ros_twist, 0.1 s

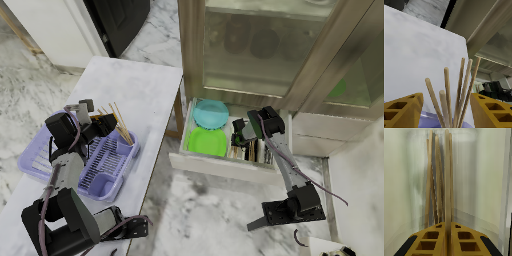R 434 -247 -341, 31 -6 -95, -29 -96 -4, 3. L 365 326 168, 81 -43 -40, -26 -87 41, 51. Camera -87 43 860, 47 -2 -88, -9 -100 -2

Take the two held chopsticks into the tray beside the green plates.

right_twist: {linear: {x: 0.000, y: 0.000, z: 0.000}, angular: {x: 0.00, y: 0.00, z: 0.00}}
right_gripper: {position: 0.000}
left_twist: {linear: {x: 0.002, y: 0.006, z: -0.005}, angular: {x: 0.04, y: 0.00, z: 0.06}}
left_gripper: {position: 0.050}
